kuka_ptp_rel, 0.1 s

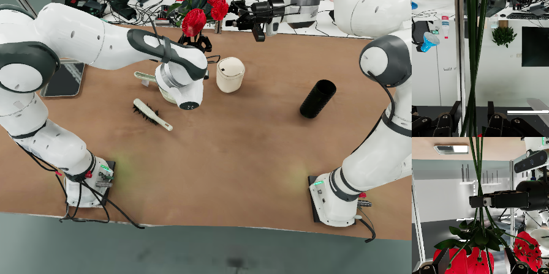R joints 20 23 5 -98 95 99 60, 524 -8 443, -25 97 0, -97 -25 2, 75. L joints -24 8 -38 -131 116 104 40, 503 103 381, 100 5 2, -5 100 0, 36. Camera -289 14 1030, 45 2 -89, 7 -100 1

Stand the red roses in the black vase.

R: GRIP(75.5)
L: PTP_REL {A1 -0.03, A2 0.01, A3 0.04, A4 0.04, A5 -0.10, A6 -0.02, A7 -0.08}
L: GRIP(0.0)
